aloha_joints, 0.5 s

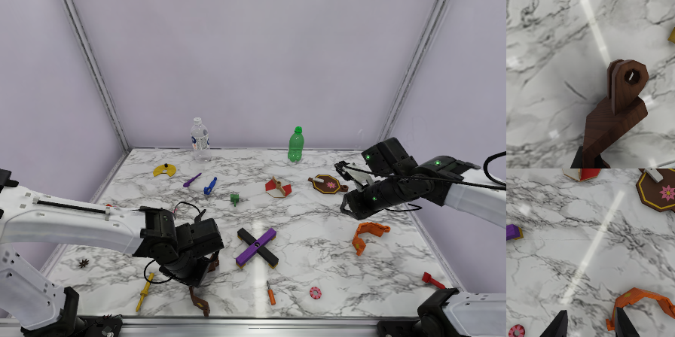R joints 30 66 56 -49 1 2, 252 -256 176, 46 25 -85, 47 -88 0, 33. L joints -69 89 52 -45 -10 -47, 127 145 51, 22 -7 -97, -37 -93 -2, 7. Camera -174 1 659, 77 -1 -64, 0 -100 1
[-1.211, 1.555, 0.906, -0.777, -0.167, -0.819, 0.07, 0.531, 1.154, 0.974, -0.848, 0.019, 0.035, 0.35]

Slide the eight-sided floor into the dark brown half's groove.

[-1.207, 1.577, 0.903, -0.771, -0.171, -0.818, 0.00, 0.531, 1.154, 0.974, -0.847, 0.019, 0.035, 0.35]
